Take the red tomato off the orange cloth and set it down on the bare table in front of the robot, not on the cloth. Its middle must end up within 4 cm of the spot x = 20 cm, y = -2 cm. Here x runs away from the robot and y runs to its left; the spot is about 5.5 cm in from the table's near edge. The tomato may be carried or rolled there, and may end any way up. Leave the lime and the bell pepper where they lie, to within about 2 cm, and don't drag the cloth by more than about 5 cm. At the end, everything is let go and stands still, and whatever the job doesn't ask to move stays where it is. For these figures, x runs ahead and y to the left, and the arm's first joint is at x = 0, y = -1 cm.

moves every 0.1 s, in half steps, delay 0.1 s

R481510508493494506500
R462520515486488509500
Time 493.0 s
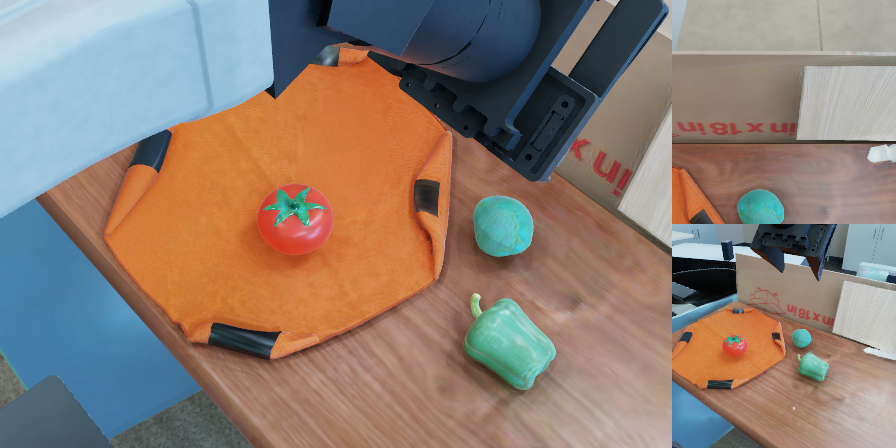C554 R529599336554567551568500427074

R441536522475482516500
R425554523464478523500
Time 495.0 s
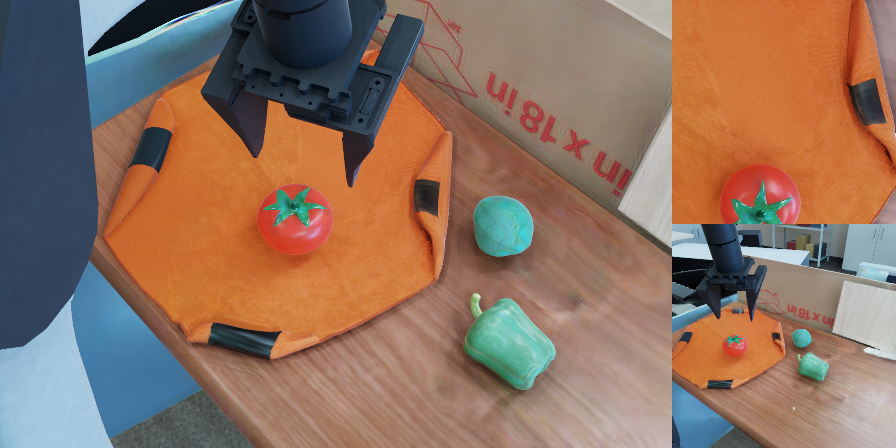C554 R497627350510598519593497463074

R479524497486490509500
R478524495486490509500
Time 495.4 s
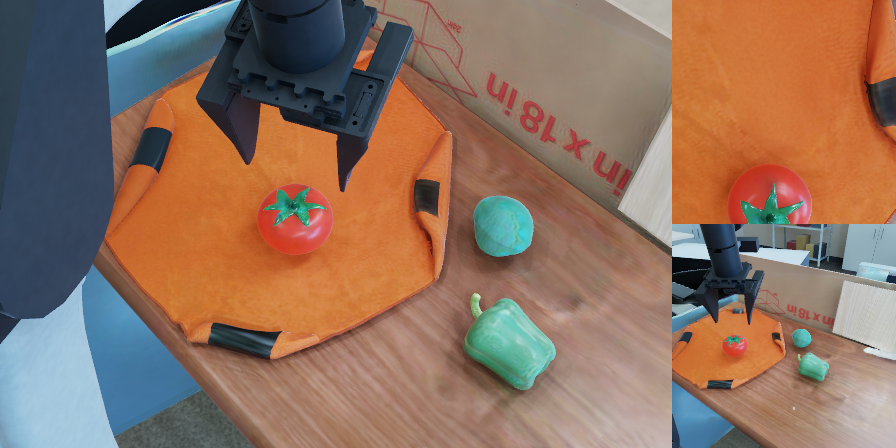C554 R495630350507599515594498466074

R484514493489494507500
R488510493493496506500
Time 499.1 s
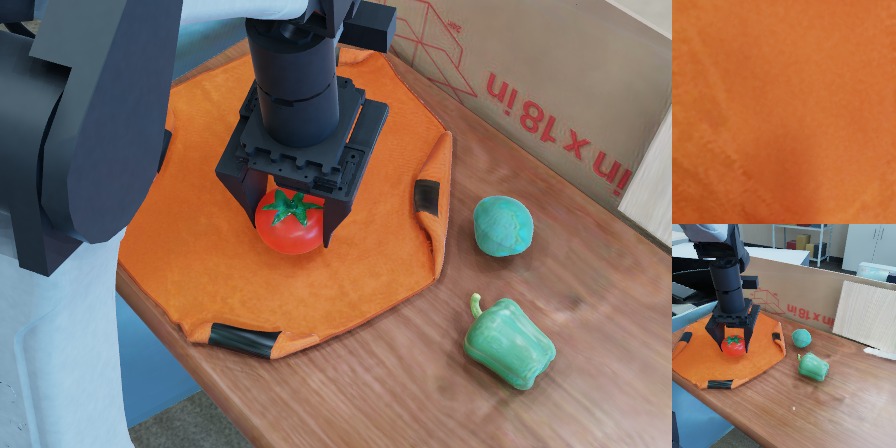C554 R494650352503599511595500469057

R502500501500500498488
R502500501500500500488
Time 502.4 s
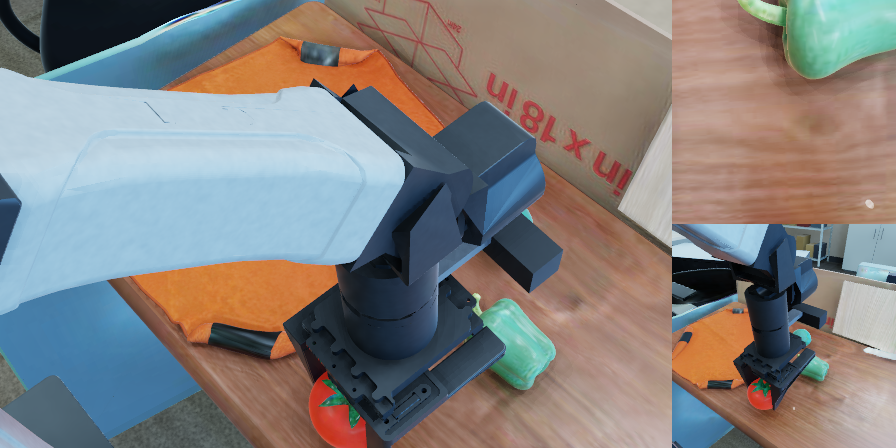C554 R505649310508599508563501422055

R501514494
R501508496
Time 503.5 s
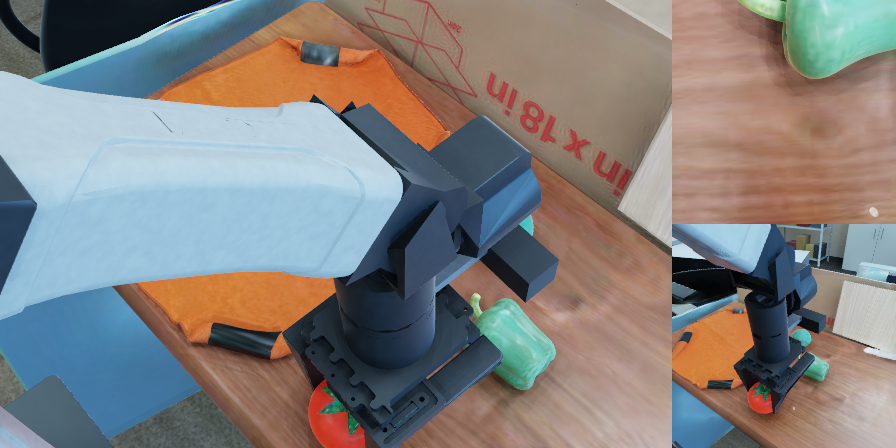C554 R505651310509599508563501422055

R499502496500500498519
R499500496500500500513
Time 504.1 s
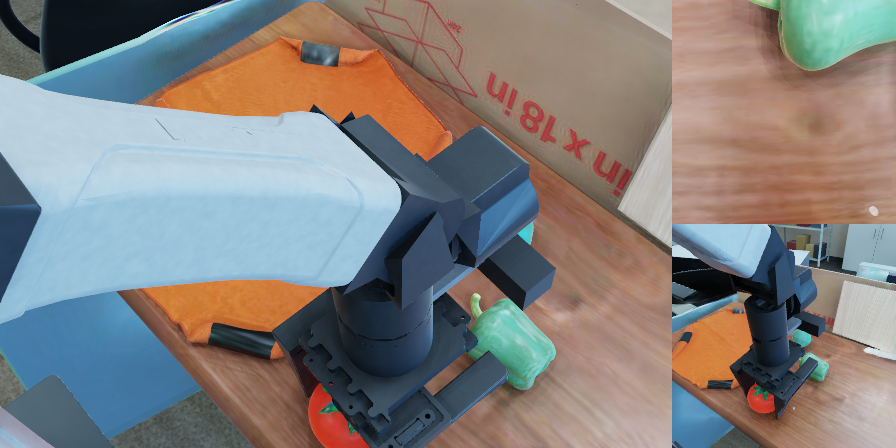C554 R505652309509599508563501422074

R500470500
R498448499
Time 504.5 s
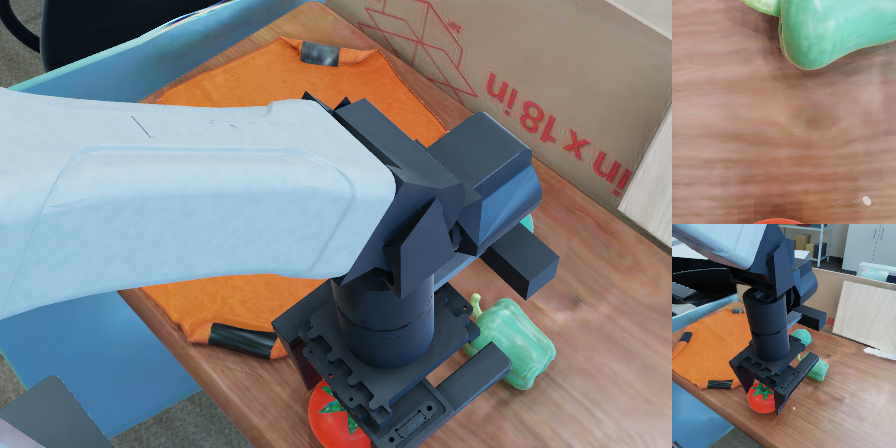C554 R505645310511599510563501422074

R479390482
R472412478492500508500
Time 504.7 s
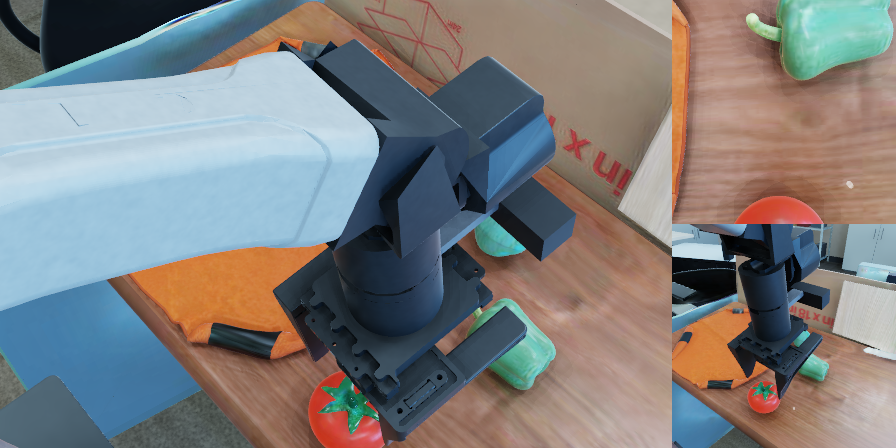C554 R507634311515598513563501422074

R467458475489500513500
R470486478489500513500
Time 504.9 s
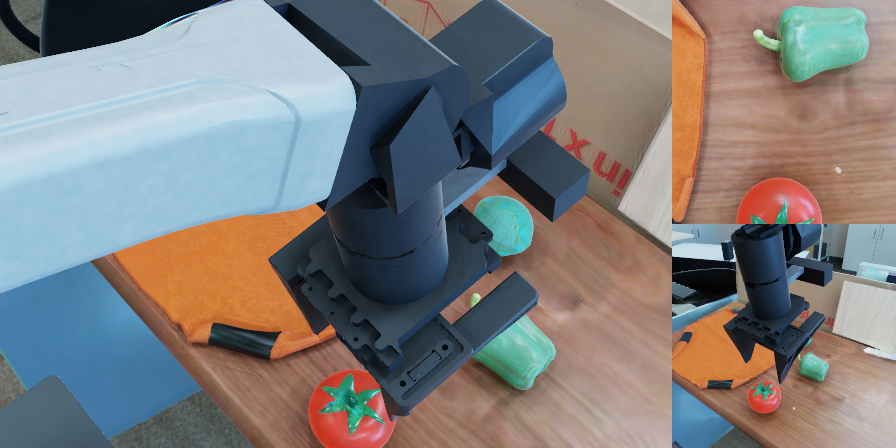C554 R506629310514598512563501422074

R478500483492500510500
R486500491496500507500
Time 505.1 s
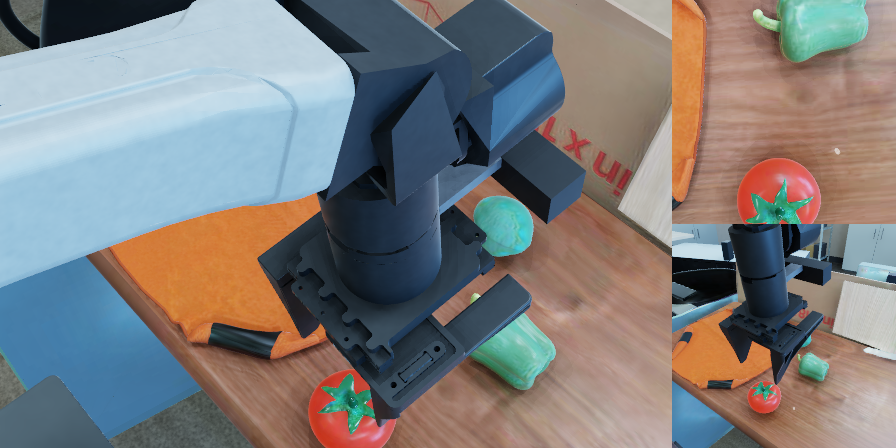C554 R504629308511599510563501422074

R490500494
R493500497
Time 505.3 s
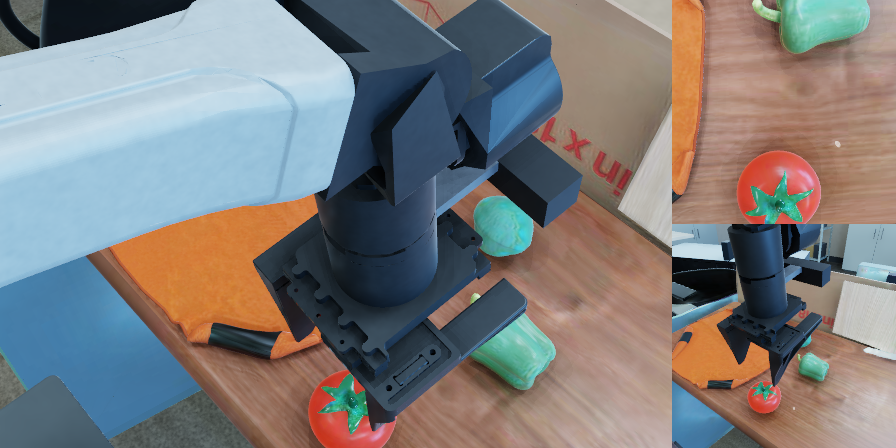C554 R503629308510599509563501422074

R496500499
hold
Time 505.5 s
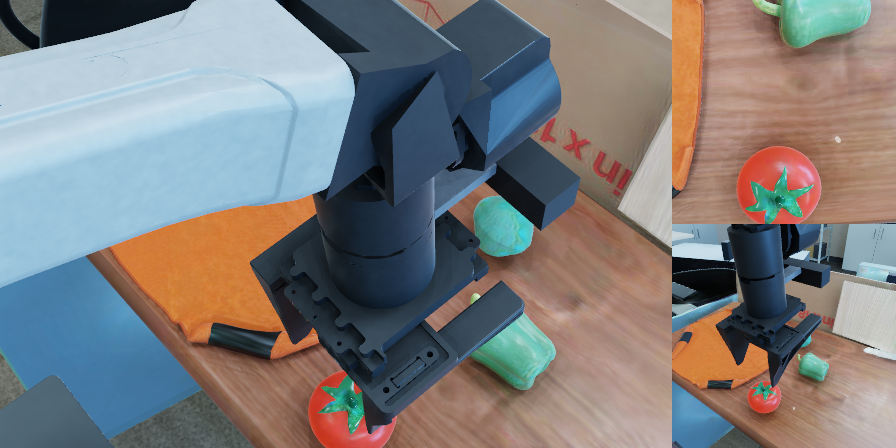C554 R503629307509599509563501422074

hold
hold
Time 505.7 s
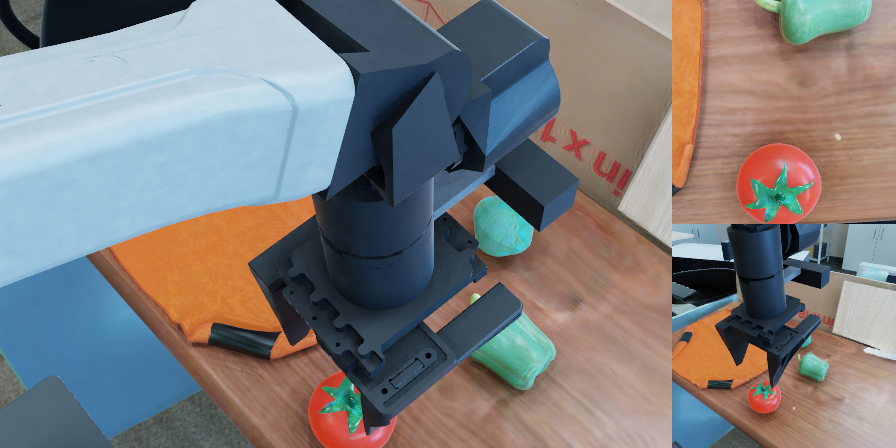C554 R503629307509599508563501422074

hold
hold
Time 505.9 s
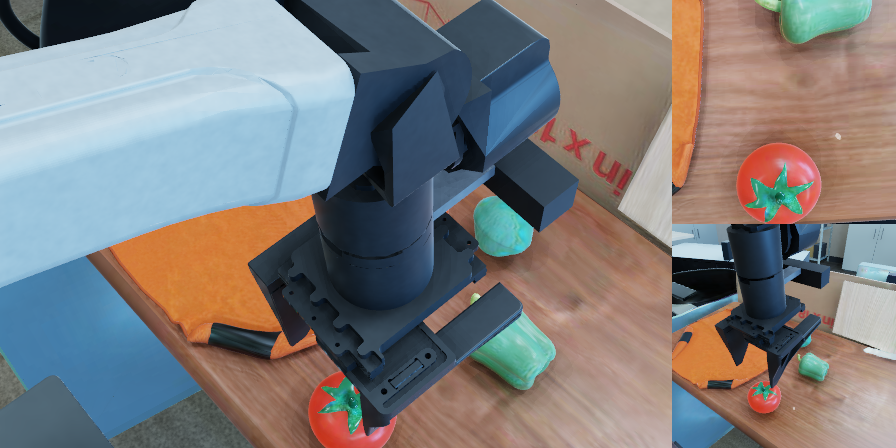C554 R503629307509599508563501422074

hold
hold
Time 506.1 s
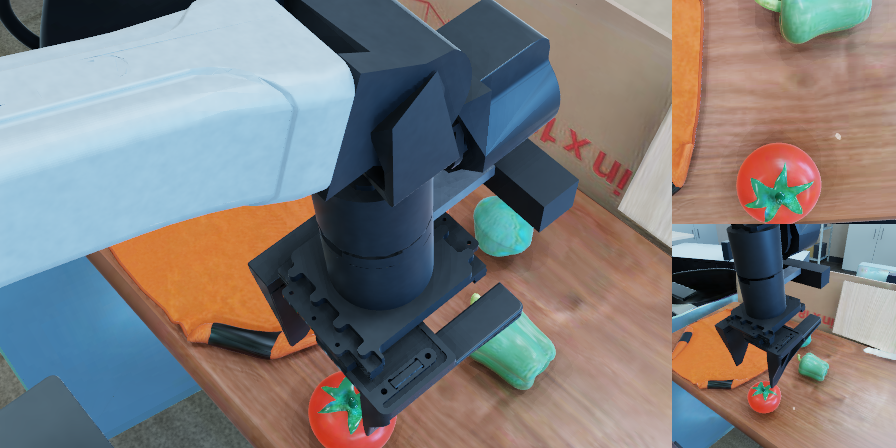C554 R503629307509599508563501422074

hold
hold
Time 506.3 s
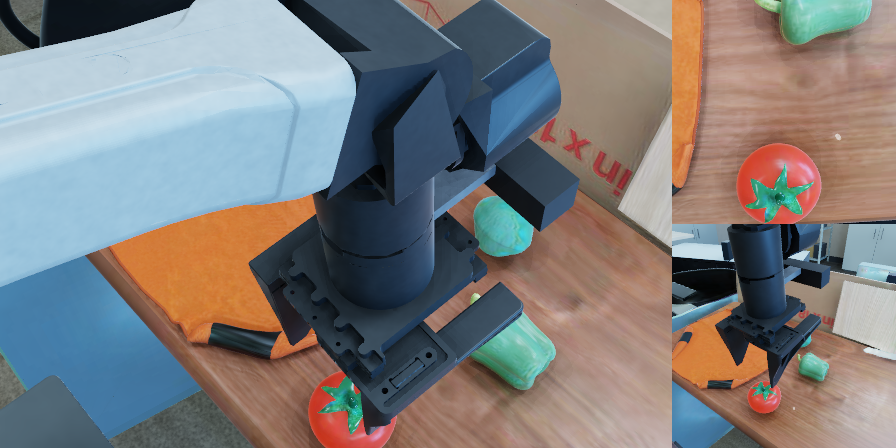C554 R503629307509599508563501422074

hold
hold
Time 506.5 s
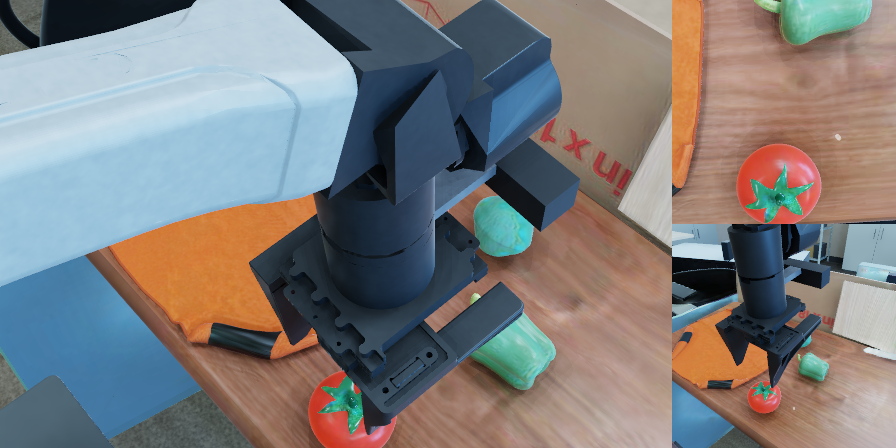C554 R503629307509599508563501422074

hold
hold
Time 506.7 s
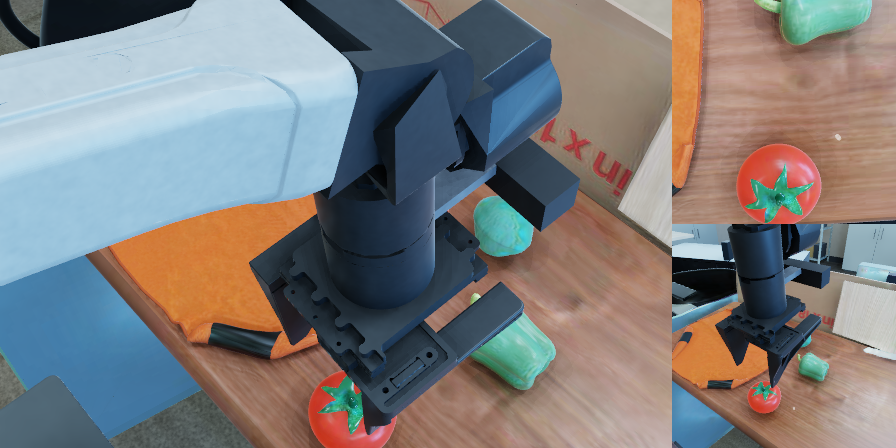C554 R503629307509599508563501422074

hold
hold
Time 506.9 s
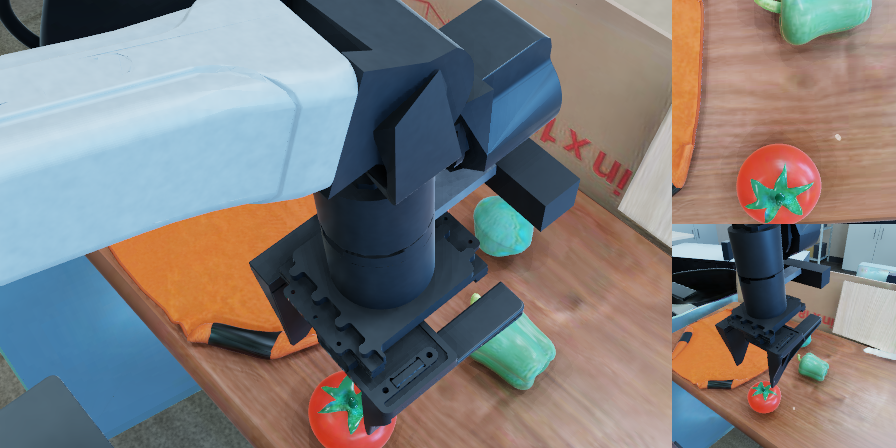C554 R503629307509599508563501422074

done
